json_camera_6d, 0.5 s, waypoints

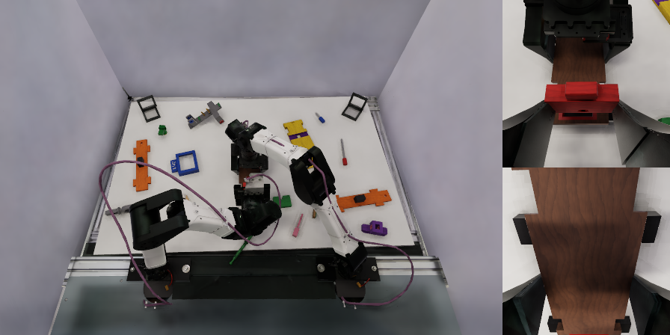R -6 11 1091, 0 28 96, 100 -3 1, 84. L 4 73 979, -2 -71 71, 100 -4 -1, 63. Camera 961, -1 -51 -86
{"right": {"position": [-0.006, 0.011, 1.091], "rotation": [-0.029, -0.961, 0.277, 1.000, -0.027, 0.009], "gripper": 0.084}, "left": {"position": [0.004, 0.073, 0.979], "rotation": [-0.034, -0.705, -0.708, 0.999, -0.036, -0.012], "gripper": 0.063}}

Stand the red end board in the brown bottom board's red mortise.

{"right": {"position": [-0.006, 0.011, 1.091], "rotation": [-0.029, -0.961, 0.277, 1.000, -0.027, 0.009], "gripper": 0.043}, "left": {"position": [-0.003, 0.076, 0.987], "rotation": [-0.016, -0.717, -0.697, 1.000, -0.028, 0.006], "gripper": 0.023}}
